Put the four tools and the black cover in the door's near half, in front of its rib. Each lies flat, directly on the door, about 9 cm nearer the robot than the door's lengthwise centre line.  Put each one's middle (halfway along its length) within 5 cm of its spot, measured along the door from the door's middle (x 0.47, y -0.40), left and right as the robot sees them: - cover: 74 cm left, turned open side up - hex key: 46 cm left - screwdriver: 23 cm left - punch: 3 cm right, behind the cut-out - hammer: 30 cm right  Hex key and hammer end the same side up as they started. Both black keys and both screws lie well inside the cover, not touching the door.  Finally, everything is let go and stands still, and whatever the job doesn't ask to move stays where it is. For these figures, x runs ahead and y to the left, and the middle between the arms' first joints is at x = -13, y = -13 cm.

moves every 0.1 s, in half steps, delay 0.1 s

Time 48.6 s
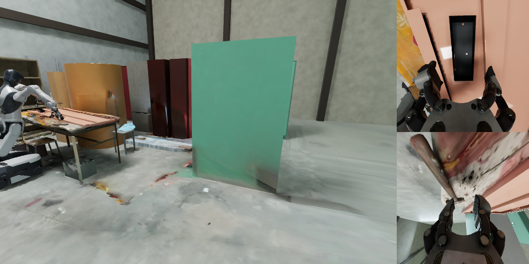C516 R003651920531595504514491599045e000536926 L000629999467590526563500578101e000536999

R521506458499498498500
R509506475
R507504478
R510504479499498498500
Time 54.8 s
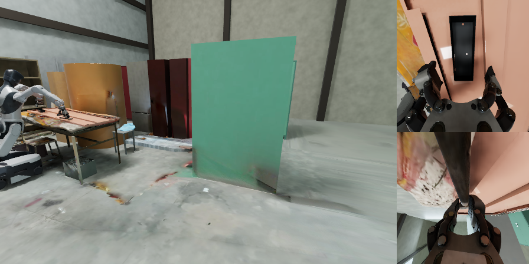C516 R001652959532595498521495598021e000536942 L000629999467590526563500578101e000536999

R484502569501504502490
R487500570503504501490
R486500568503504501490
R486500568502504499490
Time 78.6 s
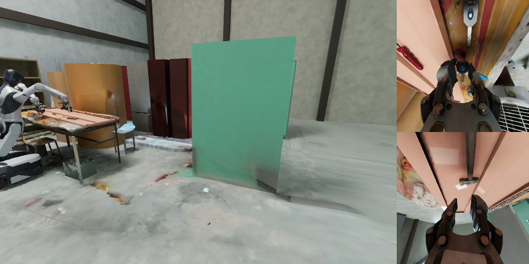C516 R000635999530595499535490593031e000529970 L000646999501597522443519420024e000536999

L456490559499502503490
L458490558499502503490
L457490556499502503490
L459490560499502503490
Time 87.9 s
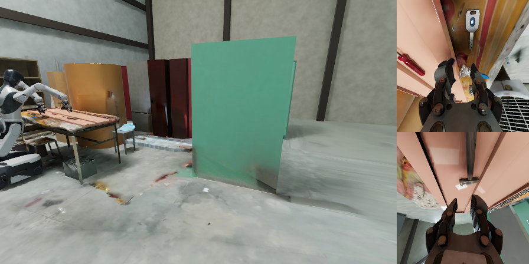C516 R000635999530595499535490593031e000529970 L000646999493599514442508419034e000523999

L537510454
L527508466499498498500e506528515
L518504482e492528529
L515504481
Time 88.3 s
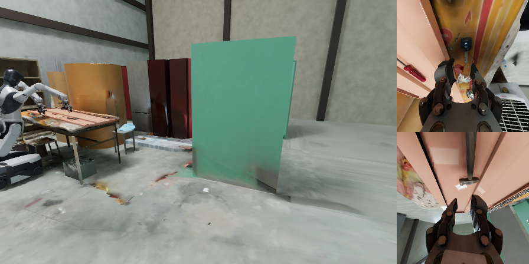C516 R000635999530595499535490593031e000529970 L000648999494599514443508418034e000528999

L516504483
L516504483e501522515
L512502485e496526522
L510502486
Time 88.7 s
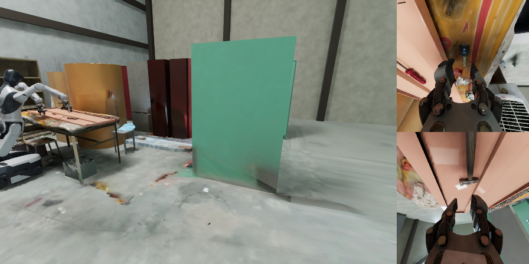C516 R000635999530595499535490593031e000529970 L000649999494599514443508418034e000532999

L511500490
L508500494502498499500
L509502491e495522516
L506502490e491526523
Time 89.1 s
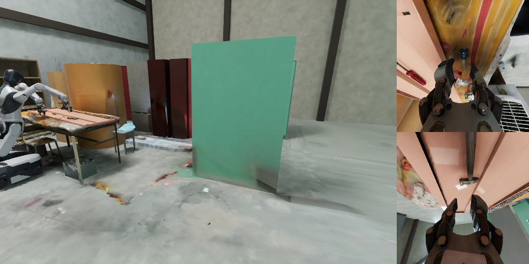C516 R000635999530595499535490593031e000529970 L000650999495599514444509418034e000534999

L507502492
L505500497
hold
hold
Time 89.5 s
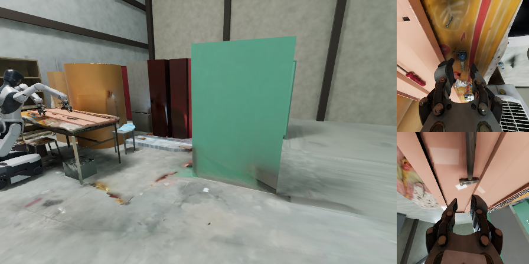C516 R000635999530595499535490593031e000529970 L000650999495599513444508417034e000537999

hold
L502514504
L501532506
L498542505
L498542505e499546519
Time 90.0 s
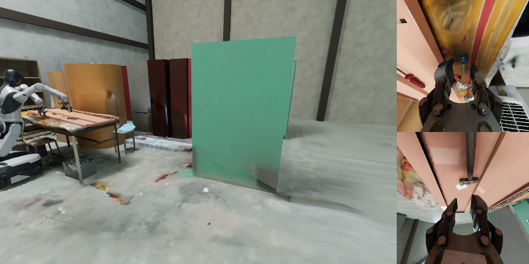C516 R000635999530595499535490593031e000529970 L000654999495599514444509418034e000540999

L497538504e496546522
L497534499
L498522501
L499514503
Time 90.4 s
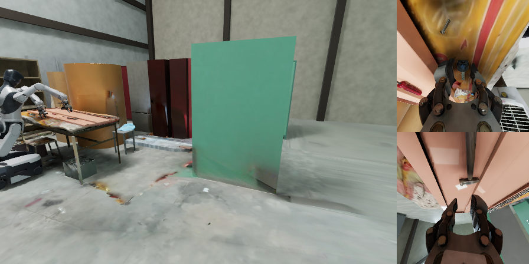C516 R000635999530595499535490593031e000529970 L000661999495599513444508418034e000547999

L500506500500500500466
L501502502500500500466e495508507
L501502502500500500477e495508507
L500502500499500498477
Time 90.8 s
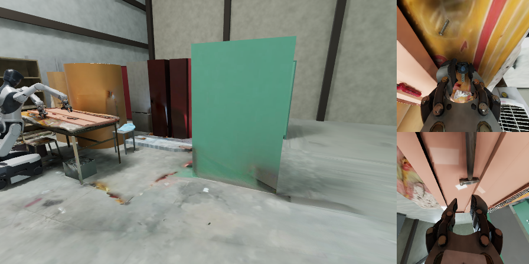C516 R000635999530595499535490593031e000529970 L000662999495599514444508418024e000548999

L500500500500500500477
L499478498
L499456498
L501444497
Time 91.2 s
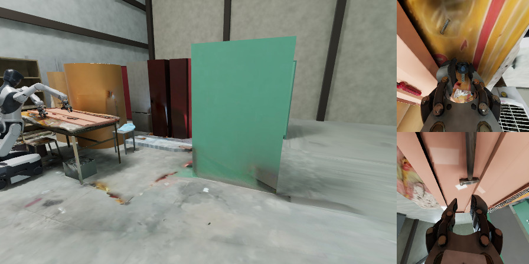C516 R000635999530595499535490593031e000529970 L000660999495599513444508418024e000548999

L502442499
L501464497e482488509
L500486500e489502508
hold
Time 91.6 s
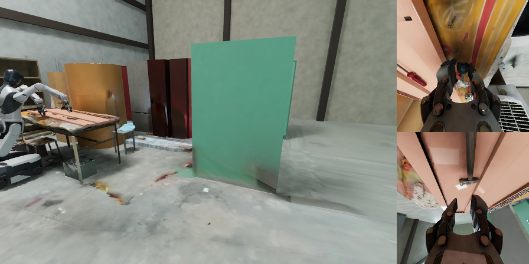C516 R000635999530595499535490593031e000529970 L000651999495599514444509418024e000543999

hold
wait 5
L482494521
L466486543500502500490
L457482556501502502490
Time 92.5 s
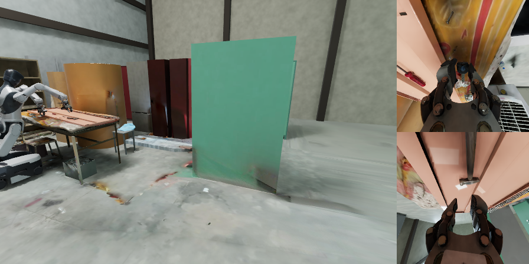C516 R000635999530595499535490593031e000529970 L000650999495599513443508418024e000542999

L456482554501502502490
L456482554501502502490
L454482555501502502490
L456484554
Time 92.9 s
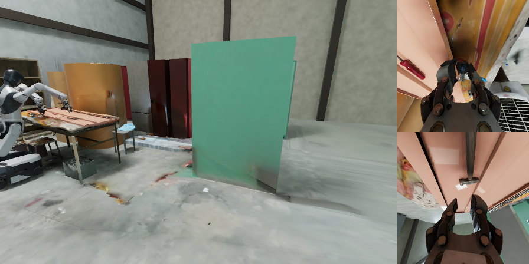C516 R000635999530595499535490593031e000529970 L000647999494599513442507419024e000538999

L456484554501502502490
L454484555
L454484555501502502490
L453486554499502503490
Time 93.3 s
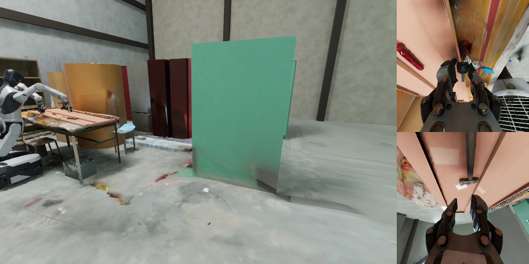C516 R000635999530595499535490593031e000529970 L000644999493599513440507420024e000535999

L455488553501502502490
L456488554501502502490
L455488553
L455488557501500502490
